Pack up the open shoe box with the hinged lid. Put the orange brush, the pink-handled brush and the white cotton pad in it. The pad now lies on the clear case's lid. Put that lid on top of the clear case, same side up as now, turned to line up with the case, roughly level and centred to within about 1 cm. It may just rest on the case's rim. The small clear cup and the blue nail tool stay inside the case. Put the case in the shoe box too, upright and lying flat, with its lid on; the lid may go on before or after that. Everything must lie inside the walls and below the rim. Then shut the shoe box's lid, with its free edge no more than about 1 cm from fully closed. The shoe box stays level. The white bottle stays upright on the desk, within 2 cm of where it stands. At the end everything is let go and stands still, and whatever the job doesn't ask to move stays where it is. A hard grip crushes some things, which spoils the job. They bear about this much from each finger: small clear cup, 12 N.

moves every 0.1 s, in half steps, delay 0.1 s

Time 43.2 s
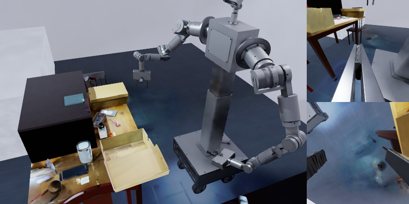C535 R471791743500600501401500515096e529732794 L597814550434524571573500568000e689727482 E500547

B519510500
B520511500
B520511500
B520511500
B520511500
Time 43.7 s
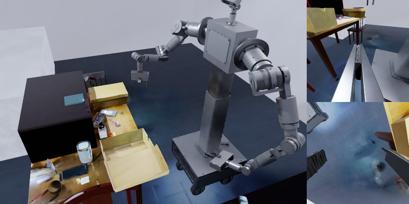C535 R466791738500600501401500515096e525732790 L593814545434524571573500568000e685727477 E500547

B520510500
B520510500
B520510500
B520510500
B519511500
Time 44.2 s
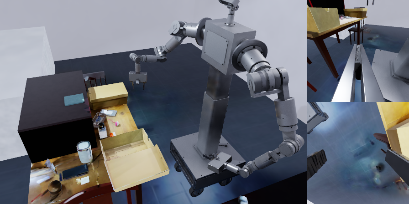C535 R462791734500600501401500515096e521732786 L589814541434524571573500568000e681727473 E500547

B519511500
B519511500
B520511500
B520510500
B520510500
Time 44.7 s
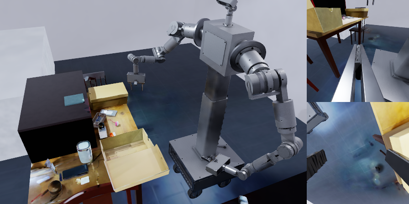C535 R458791729500600501401500515096e516732781 L584814536434524571573500568000e676727469 E500547

B520510500
B520510500
B519511500
B519511500
B519511500
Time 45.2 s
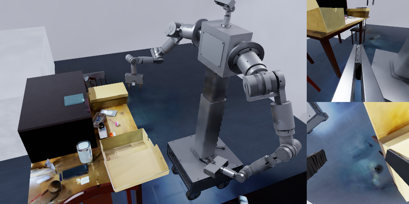C535 R454791726500600501401500515096e512732777 L580814532434524571573500568000e672727465 E500547

B520511500
B520510500
B520510500
B520510500
B520510500
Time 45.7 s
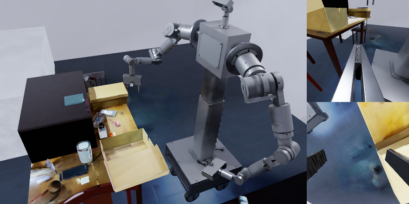C535 R449791721500600501401500515096e508732772 L576814528434524571573500568000e668727460 E500547

B520511500
B520511500
B520511500
B519511500
B519510500
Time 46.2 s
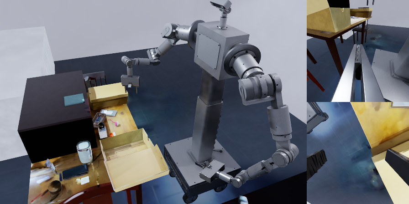C535 R445791717500600501401500515096e504732768 L572814523434524571573500568000e664727456 E500547

B519510500
B519510500
B520510500
B520511500
B520511500
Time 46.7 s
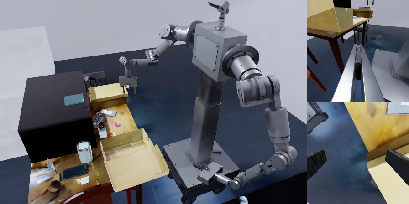C535 R441791712500600501401500515096e499732763 L567814519434524571573500568000e659727451 E500547

B520511500
B520511500
B520510500
B520510500
B520510500
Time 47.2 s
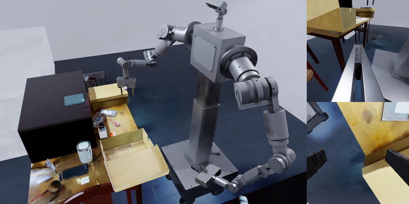C535 R436791707500600501401500515096e495732758 L563814514434524571573500568000e655727446 E500547

B519510500
B519511500
B519511500
B520511500
B520511500
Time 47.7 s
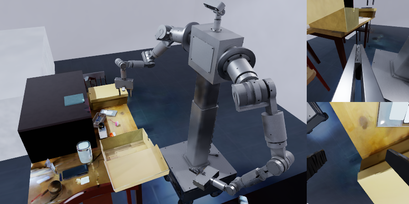C535 R433791703500600501401500515096e491732755 L559814510434524571573500568000e651727442 E500547

B520510500
B520510500
B520510500
B520510500
B520511500
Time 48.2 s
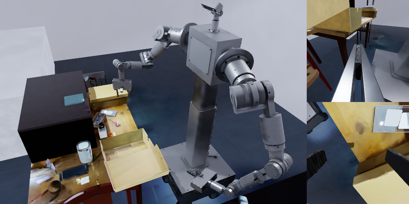C535 R428791699500600501401500515096e487732750 L555814506434524571573500568000e647727438 E500547

B519511500
B519511500
B519511500
B520510500
B520510500
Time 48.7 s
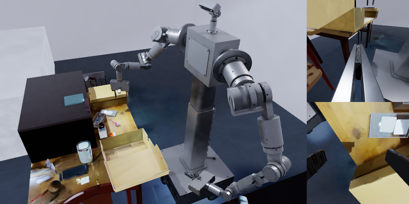C535 R424791694500600501401500515096e482732745 L550814501434524571573500568000e642727433 E500547

B520510500
B520510500
B520511500
B520511500
B520511500
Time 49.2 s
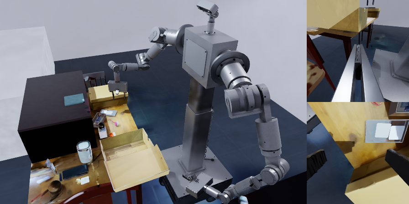C535 R419791690500600501401500515096e478732741 L546814496434524571573500568000e638727429 E500547

B519511500
B519510500
B519510500
B519510500
B520510500
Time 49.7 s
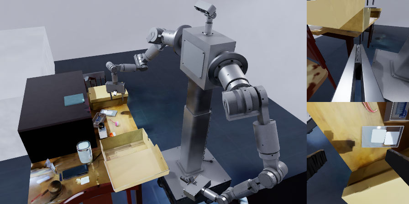C535 R415791685500600501401500515096e474732736 L542814492434524571573500568000e634727424 E500547

B520511500
B520511500
B520511500
B520511500
B520510500
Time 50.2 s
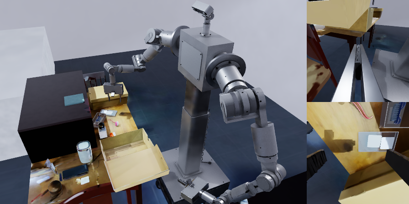C535 R411791681500600501401500515096e470732732 L538814488434524571573500568000e630727420 E500547

B520510500
B520510500
B519510500
B519511500
B519511500
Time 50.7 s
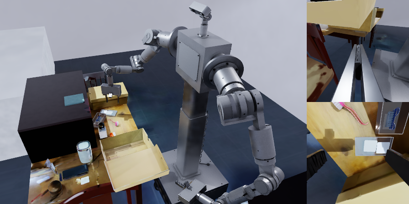C535 R407791677500600501401500515096e466732728 L534814483434524571573500568000e625727416 E500547

B520511500
B520510500
B520510500
B520510500
B520510500
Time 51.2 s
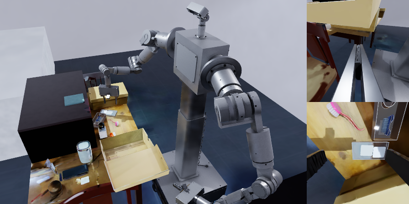C535 R403791672500600501401500515096e462732723 L530814479434524571573500568000e621727411 E500547

B520511500
B520511500
B519511500
B519511500
B519510500
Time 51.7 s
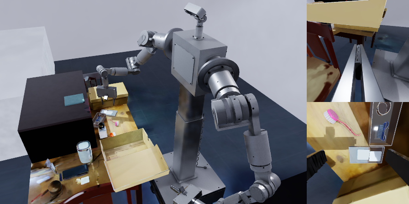C535 R399791668500600501401500515096e457732719 L525814475434524571573500568000e617727407 E500547

B520510500
B515508500
B511506500
B506505500
hold
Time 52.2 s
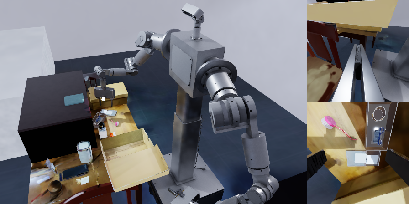C535 R395791665500600501401500515096e454732715 L522814471434524571573500568000e614727404 E500547

hold
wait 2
R485516494
R468532488
R454550480
R442562477
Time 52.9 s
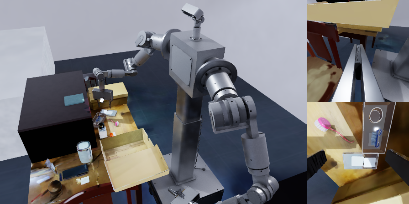C535 R389797662500600501401500516096e451732710 L522814471434524571573500568000e614727403 E500547

R441562475
R443560476
R456546481
R470532484
R484516492
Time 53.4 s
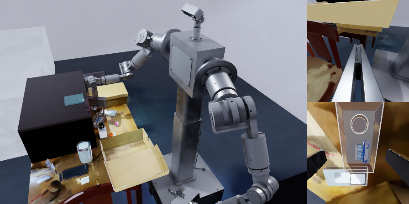C535 R376811657500600501401500516096e445732699 L522814471434524571573500568000e614727403 E500547

R497504497
hold
hold
R498508489
R497514475
R498514471
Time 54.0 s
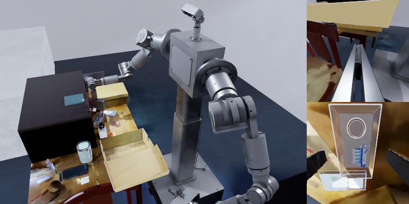C535 R375814654500600501401500515096e444732695 L522814471434524571573500568000e614727403 E500547

R499514474
R499524487
R500532496
R501532498
R501530498
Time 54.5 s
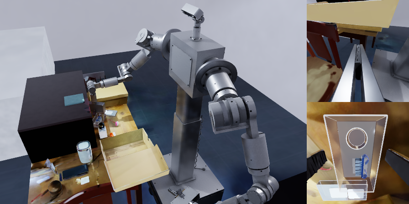C535 R374820651500600501401500516096e443733692 L522814471434524571573500568000e614727403 E500547

R502516501500500500495
R502506501500500500495
R500502500500500500492
R500500500500500500492
R500500500500500500492
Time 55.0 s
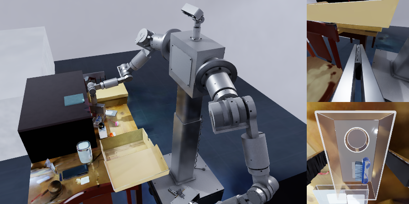C535 R375822651500600501401500516086e444733691 L522814471434524571573500568000e614727403 E500547

R500500500500500500492
R500500500500500500492
R500500500500500500492
R500500500500500500492
R500500500500500500495
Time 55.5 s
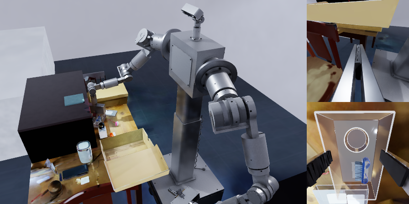C535 R375822651500600501401500516077e444733692 L522814471434524571573500568000e614727403 E500547

R504472500500500500495
R508442501500500500506
R533426509500498500500
R558418512500494500500
R577422517499492502500
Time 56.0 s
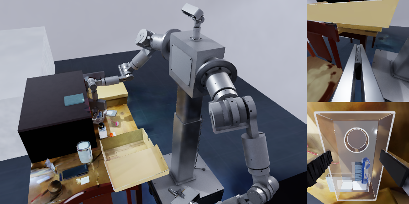C535 R384805652500600500401500512077e448734699 L522814471434524571573500568000e614727403 E500547

R587426519499492502500
R594430513500492500500
R592432506500490500500
R593440483500490500500
R592446463500490500500
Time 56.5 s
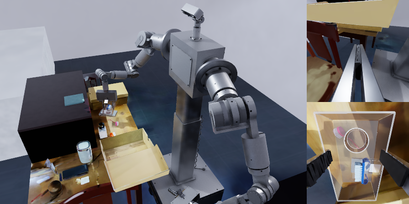C535 R409786652500600500400500503077e457736707 L522814471434524571573500568000e614727403 E500547

R586458435500486500500
R578470417500484500500
R566482401499486502500
R557490393499488502500
R552496389498488499500
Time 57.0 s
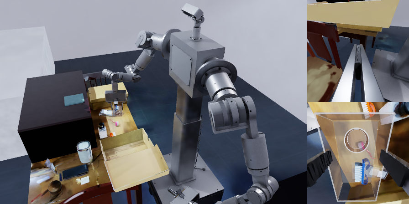C535 R427781631500600501400500492077e460740694 L522814471434524571573500568000e613727403 E500547

R548498388498488499500
R550498388500488500500
R551498387500488500500
R551498387500488500500
R550498388500488500500
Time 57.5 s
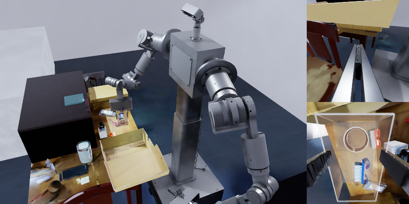C535 R441781599500600501402500479077e463741666 L522814471434524571573500568000e613727403 E500547

R550498388498488499500
R550498388498488499500
R552504389500488500500
R553510392500486500500
R553528403500486500500
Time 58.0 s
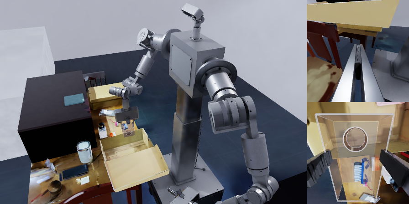C535 R455783570500600501405500468077e469738645 L522814471434524571573500568000e613727403 E500547

R552544415500488500500
R546570449500492500500
R537590476
R531604503
R525608518501498498500
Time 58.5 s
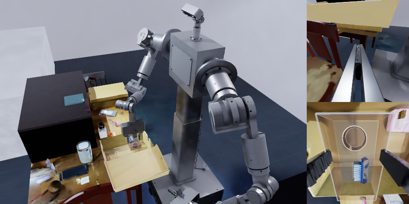C535 R464802560499600500407499463077e476737638 L522814471434524571573500568000e613727403 E500547

R518588520
R513566516502498501500
R508550507
R505540504
R501520503500500500514
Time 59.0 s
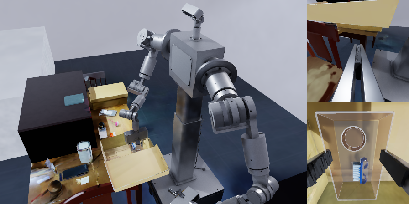C535 R466820563499600501407500462077e480740642 L522814471434524571573500568000e613727403 E500547

R501506503500500500512
hold
hold
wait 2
R497474503
R495446507
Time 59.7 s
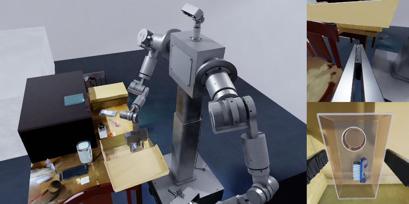C535 R467819563499600501407500462090e479740644 L522814471434524571573500568000e613727403 E500547

R480428529
R465420551
R453420565
R448422574
R442442587500502500460
